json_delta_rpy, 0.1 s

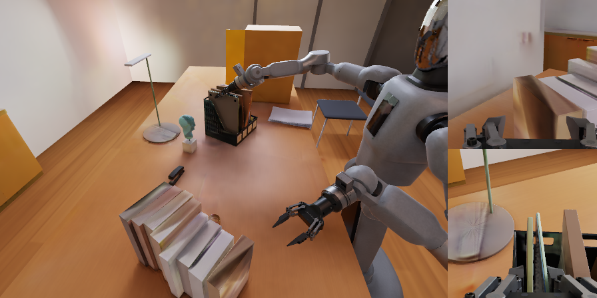R 742 -504 293, 72 -35 -59, -44 -90 1, 22. L 438 377 268, 81 54 -24, 55 -83 0, 63. Camera 562 759 842, 9 -80 -60, -99 -11 0

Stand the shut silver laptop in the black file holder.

{"right": {"position": {"x": 0.4, "y": -0.2, "z": -2.3}, "grip": 0.00}, "left": {"grip": 0.63}}
